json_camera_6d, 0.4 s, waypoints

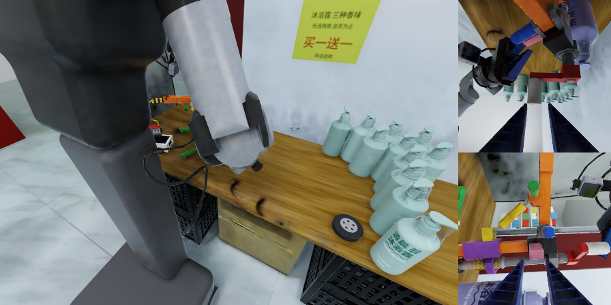R -69 -171 795, -50 -59 63, 2 -74 -67, 31. L -83 -277 743, 63 75 22, 44 -57 70, 29. Camera 585, 1 -77 -64
{"right": {"position": [-0.069, -0.171, 0.795], "rotation": [-0.867, 0.320, -0.382, 0.023, -0.740, -0.672], "gripper": 0.031}, "left": {"position": [-0.083, -0.277, 0.743], "rotation": [-0.646, 0.341, 0.683, 0.438, -0.568, 0.697], "gripper": 0.029}}

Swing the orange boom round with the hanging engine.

{"right": {"position": [-0.053, -0.152, 0.756], "rotation": [-0.808, 0.459, -0.370, -0.090, -0.716, -0.692], "gripper": 0.031}, "left": {"position": [-0.100, -0.329, 0.757], "rotation": [-0.634, -0.008, 0.773, 0.650, -0.546, 0.528], "gripper": 0.051}}
